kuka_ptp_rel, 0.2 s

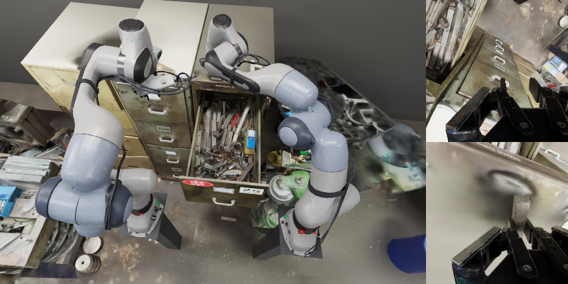R joints 29 32 18 -64 -19 115 28, 620 113 1490, 35 15 -92, -35 94 2, 19. L joints 10 -44 -15 -128 -6 93 -34, 341 329 1563, 13 8 -99, -53 85 0, 42. Camera -289 12 2278, 51 5 -86, 10 -99 0

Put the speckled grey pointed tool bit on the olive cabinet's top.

R: PTP_REL {A1 0.01, A2 0.00, A3 0.00, A4 0.08, A5 0.03, A6 -0.08, A7 -0.02}
R: GRIP(0.4)
L: GRIP(41.8)
